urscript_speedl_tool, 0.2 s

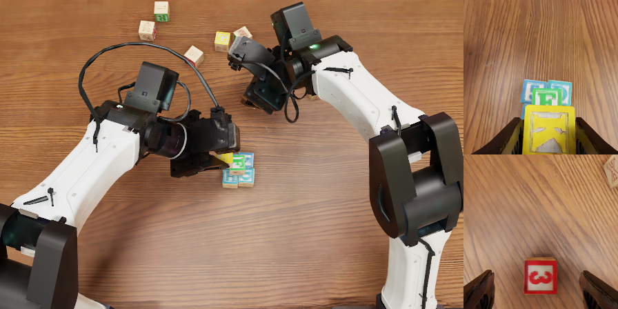R 44 827 409, -45 86 22, 43 0 90, 61. L -16 785 257, 69 72 2, 5 -2 -100, 30. Camera 893, 0 95 31, 100 0 0

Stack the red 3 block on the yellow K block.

speedl(in_tool([0.000, 0.000, 0.000, 0.00, 0.00, 0.00]), a=5) # right
rq_move(93) # right
speedl(in_tool([0.000, 0.000, 0.031, 0.00, -0.01, 0.01]), a=5) # left
rq_move(210) # left
